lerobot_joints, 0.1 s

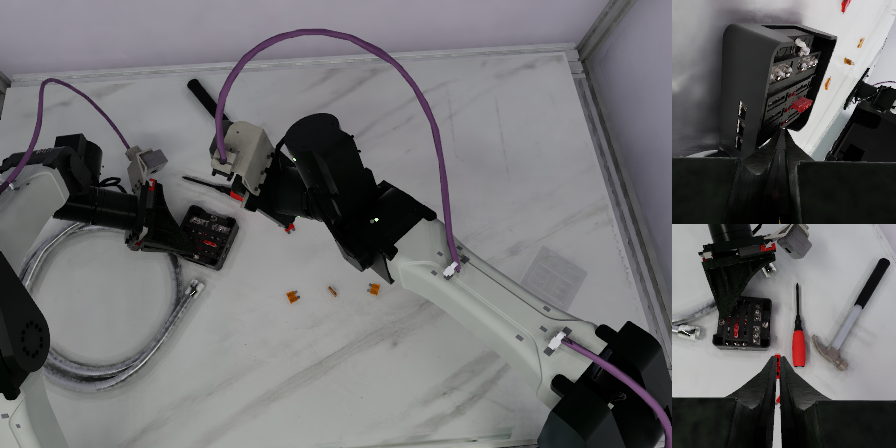R joints 37 113 91 -6 -23 -19, 411 84 180, 40 82 -42, 92 -39 11, 4. L joints 4 138 104 -68 54 13, 393 203 34, -5 -82 -57, -1 -57 82, 0. Camera 142 -10 763, 34 -4 -94, -8 -100 1
{"right_j1.pos": 37.3, "right_j2.pos": 112.8, "right_j3.pos": 91.0, "right_j4.pos": -5.6, "right_j5.pos": -23.5, "right_j6.pos": -19.1, "right_grip.pos": 5, "left_j1.pos": 4.3, "left_j2.pos": 137.7, "left_j3.pos": 104.3, "left_j4.pos": -68.0, "left_j5.pos": 54.4, "left_j6.pos": 12.7, "left_grip.pos": 0}

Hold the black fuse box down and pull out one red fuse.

{"right_j1.pos": 32.2, "right_j2.pos": 110.2, "right_j3.pos": 84.0, "right_j4.pos": -8.4, "right_j5.pos": -25.7, "right_j6.pos": -24.7, "right_grip.pos": 0, "left_j1.pos": 4.3, "left_j2.pos": 137.7, "left_j3.pos": 104.3, "left_j4.pos": -68.0, "left_j5.pos": 54.4, "left_j6.pos": 12.7, "left_grip.pos": 0}
